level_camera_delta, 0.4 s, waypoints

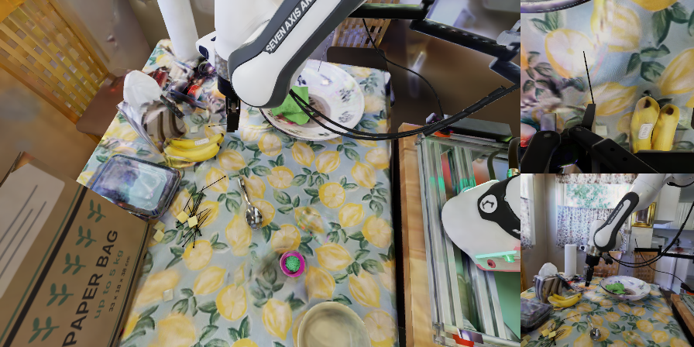R -79 520 436, -17 99 5, 7 6 -100, 88. Camera 638, 0 89 45, 100 -1 0

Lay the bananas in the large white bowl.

R430498454493506517501
